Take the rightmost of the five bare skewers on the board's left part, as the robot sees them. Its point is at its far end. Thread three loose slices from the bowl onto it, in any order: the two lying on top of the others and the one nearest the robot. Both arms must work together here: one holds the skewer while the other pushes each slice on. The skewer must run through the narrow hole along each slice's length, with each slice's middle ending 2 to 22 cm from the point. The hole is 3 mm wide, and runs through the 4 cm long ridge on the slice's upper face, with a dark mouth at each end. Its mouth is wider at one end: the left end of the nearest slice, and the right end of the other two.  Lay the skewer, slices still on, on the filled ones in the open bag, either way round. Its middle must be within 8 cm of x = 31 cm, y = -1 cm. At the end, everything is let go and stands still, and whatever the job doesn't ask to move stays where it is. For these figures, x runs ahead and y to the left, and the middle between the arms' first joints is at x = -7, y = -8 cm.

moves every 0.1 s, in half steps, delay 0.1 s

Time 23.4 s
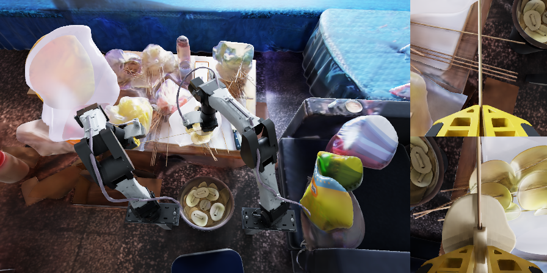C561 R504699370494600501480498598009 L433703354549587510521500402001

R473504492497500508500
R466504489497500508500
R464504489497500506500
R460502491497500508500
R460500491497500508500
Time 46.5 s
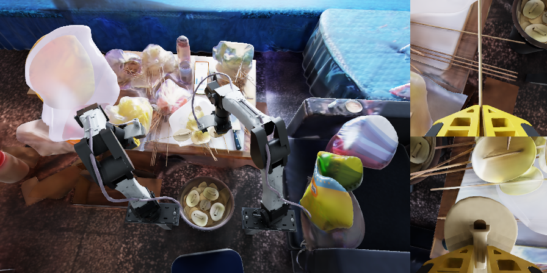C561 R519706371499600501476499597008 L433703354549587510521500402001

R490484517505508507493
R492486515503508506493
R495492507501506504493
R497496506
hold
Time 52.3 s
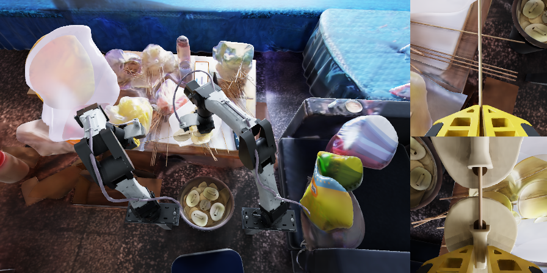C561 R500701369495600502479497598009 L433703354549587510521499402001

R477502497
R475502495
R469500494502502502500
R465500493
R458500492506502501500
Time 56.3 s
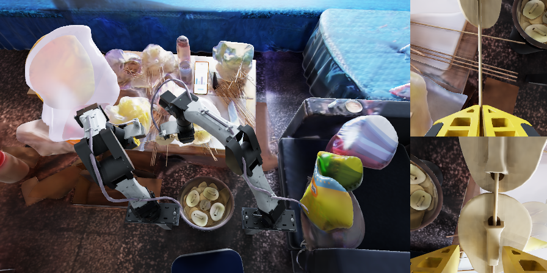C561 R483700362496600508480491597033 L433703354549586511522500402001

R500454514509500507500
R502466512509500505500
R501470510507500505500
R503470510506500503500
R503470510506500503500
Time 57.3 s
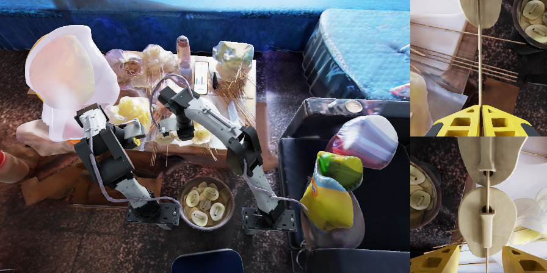C561 R482695363493599511480488597033 L433703354549586511522500402001

R503494504
hold
hold
hold
hold
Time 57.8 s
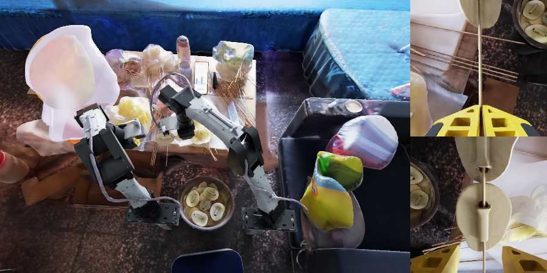C561 R482694363493599512480486597033 L433703354549586511522500402001

R510502472496504501500
R520502443492510501500
R531502417488514502500
R524522414484520502500
R514546409482520502500
R509562416480520501500
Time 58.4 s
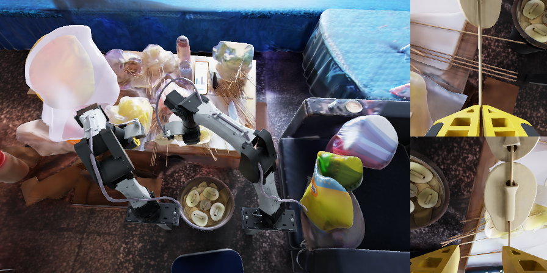C561 R488693353491599512488486598033 L433703354549587510522499402001

R509576420478520499500
R506582426480522499500
R504586425480522499500
R504564439484516498500
R506564439484518498500
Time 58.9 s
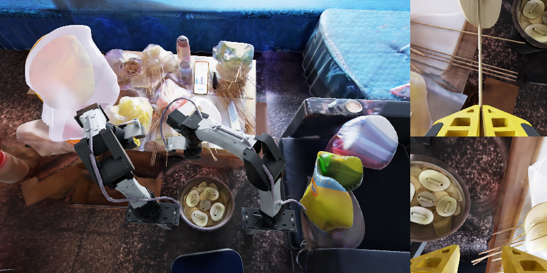C561 R490706342493600506498494600033 L433703354549587510522499402001

R506566439484518502500
R508578426482520500500
R508562438482516498500
R509564434479516497490
R507568434480518499490
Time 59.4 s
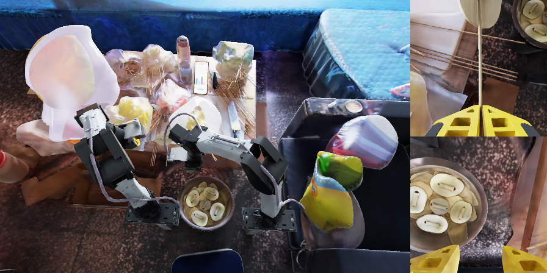C561 R490716335490599504507497600029 L433703354549587510522499402001

R513582419477518497495
R513562434479514495500
R513560432477516495500
R511568430477516497500
R517584415473518494500
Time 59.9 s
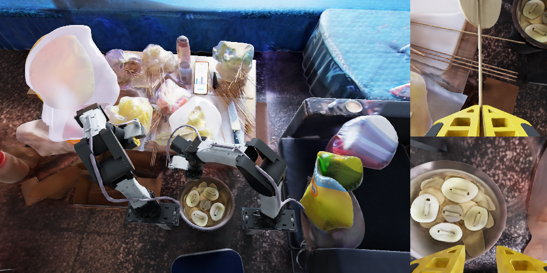C561 R490726327488599498515503599024 L433703354549587510522499402001

R520568427475514491500
R520572427475516491500
R522584422473516492500
R528596409468516488500
R533602405468518484500
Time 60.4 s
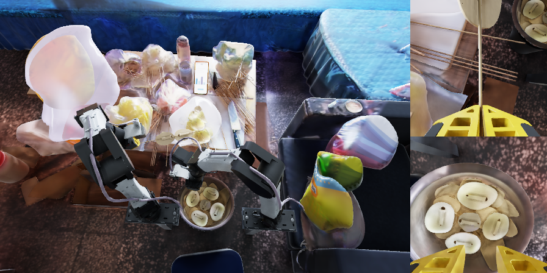C561 R490736317485599492522512597024 L433703354549587510522499402001

R533600405470520486500
R534590411474518485500
R538590410473518483500
R537588414475518483500
R539584418475518483500
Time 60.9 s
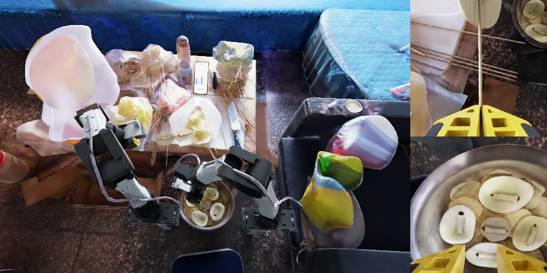C561 R490749305484598485530520593024 L433703354549587510522499402001

R541564434479514483500
R540556442481512482500
R537552446484512486500
R539554444484510486500
R545552445483508482500
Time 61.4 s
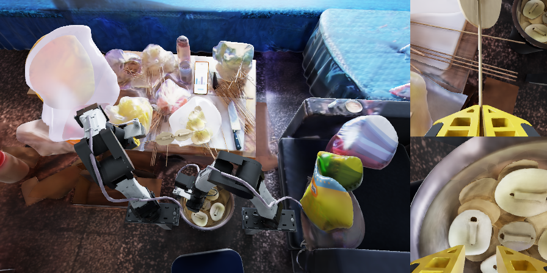C561 R491756299483597482536523590024 L433703354549587510522499402001

R542548450483508482500
R540544454486506484500
R540542456486506486500
R542542456486506486500
R542542456486506484500
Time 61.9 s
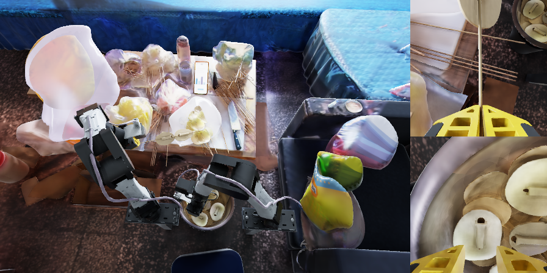C561 R491759296484597480539525589024 L433703354549587510522499402001

R543538460486504484500
R541534464488502486500
R540530468488502486500
R540530468488502486500
R540530468488502486500
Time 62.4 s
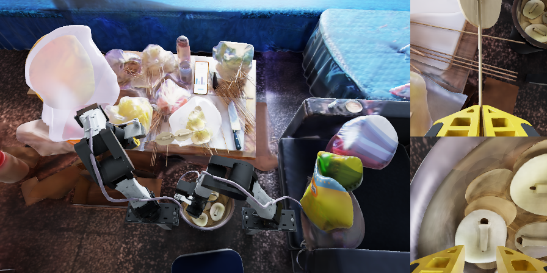C561 R491760295484596479541526588024 L433703354549587510522499402001

R540530468488500486500
R535522475490500489500
R518510485495500495500
R505504493
hold
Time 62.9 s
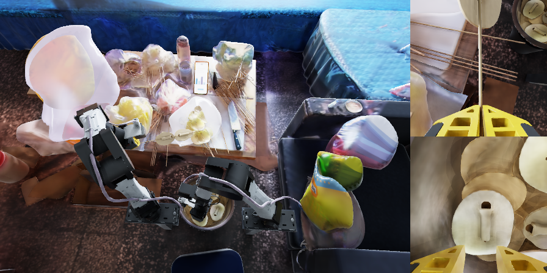C561 R496764291490596475543527586024 L433703354549587510522499402001

hold
hold
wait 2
R500510502501500504500
R501520504501502510500
R504524501501502506500
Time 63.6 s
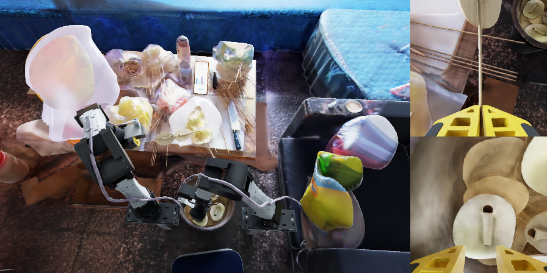C561 R495765291485596476541528587024 L433703354549587510522499402001

R510522497
R504518497
R498514498
R498514498
R494514499
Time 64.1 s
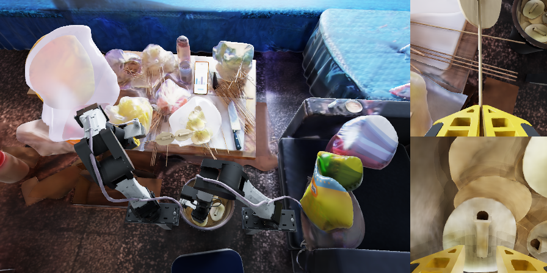C561 R496770290486596475542528586024 L433703354549587510522499402001

R492512499
R490508499
R486502502
R486500502
R486500502
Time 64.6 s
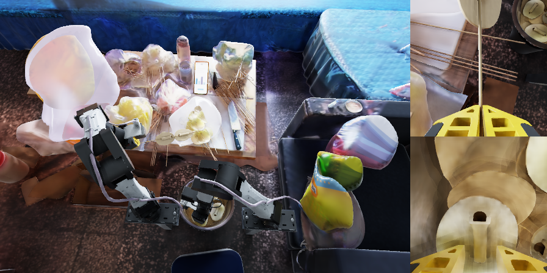C561 R497772290487596475543528586024 L433703354549587510522499402001

R486498504
R486498504
R486498504
R486498504
R488498504
R488498504
R488498504
R488498504
R490498503
R490498503
R492498503
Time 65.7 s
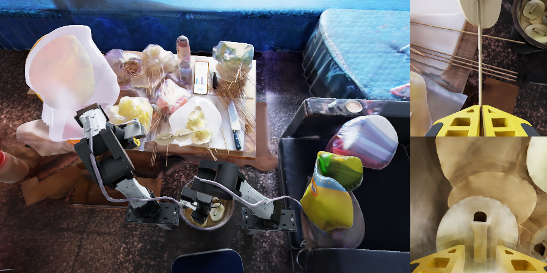C561 R496771290486596475543529586024 L433703354549587510522499402001

R496500503
R504500501
R524504495
R525504494499500494500
R525504494499500494500
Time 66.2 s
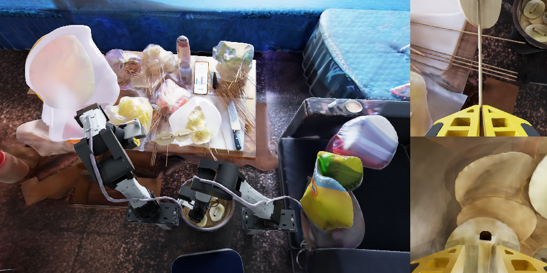C561 R492771291483595476541529586024 L433703354549587510522499402001

R524504495
R518502498
R514502498
R512502498
R508500499
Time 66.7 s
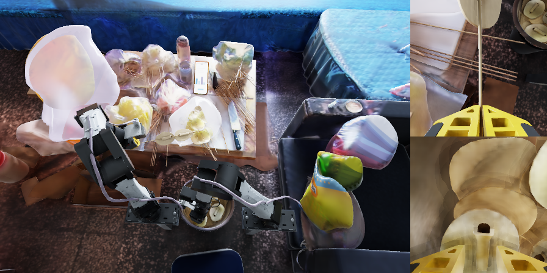C561 R494771290484596475542529586024 L433703354549587510522499402001

R506500501
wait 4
R498500502500500500476
R498500502500500500476
R497498496498500502492
R496498499498500502492
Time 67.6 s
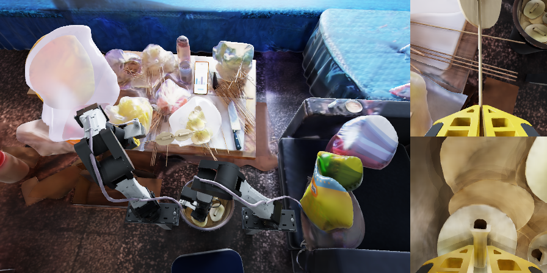C561 R496772290485596476542529586008 L433703354549587510521499402001

R498498498498500500492
hold
R496498499
R494498499
R496498499
R496498499
hold
R496498499
R496498499
R496498501
hold
R496498501
R496498499
R496500499
R496494499
R496486501
R496470501
R492454503
R492442515505490507492
R496442527506482511492
R512432543511478509492
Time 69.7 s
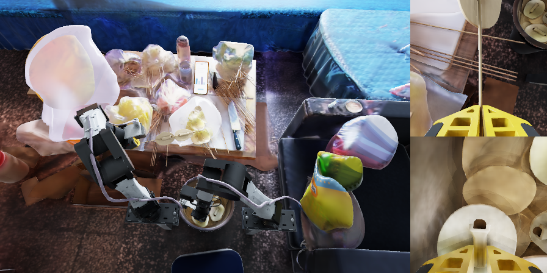C561 R496764290487595473540530587008 L433703354549587510521499402001

R530422558515480506492
R541402565519484503492
R544392573525486503492
R547390574528490500492
R549392578528490500492
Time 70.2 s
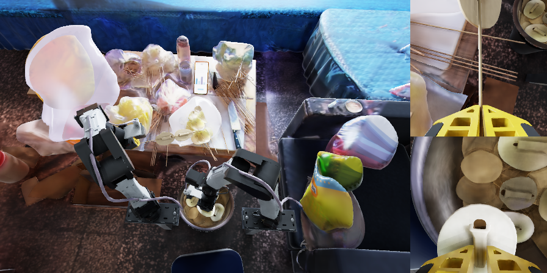C561 R505743300489597477534526590008 L433703354549587510521499402001

R551394580528492496492
R544392587530492498492
R531396605533488502492
R530404615535486501492
R526426616530476500492
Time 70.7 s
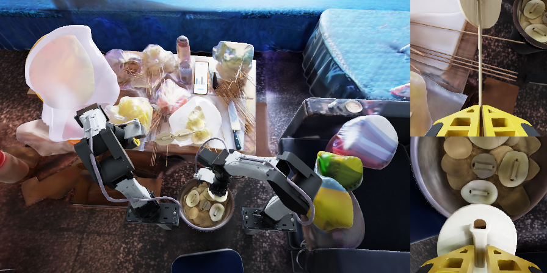C561 R517722313492599485534517592008 L433703354549587510521499402001

R525442608528466498492
R522452602524458497492
R522462602521456493492
R520472604519458491492
R522478604517458492492
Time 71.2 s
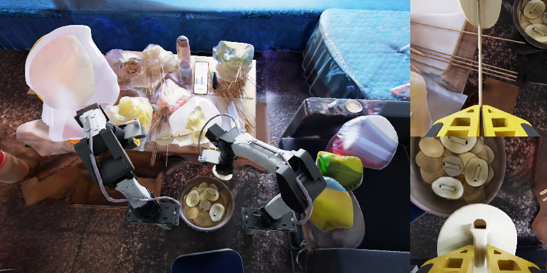C561 R521712331493600494517507598008 L433703354549587510521499402001

R519484580515466492492
R519482580515466492492
R520480584515466492492
R522478600515464492492
R519484580513470490492
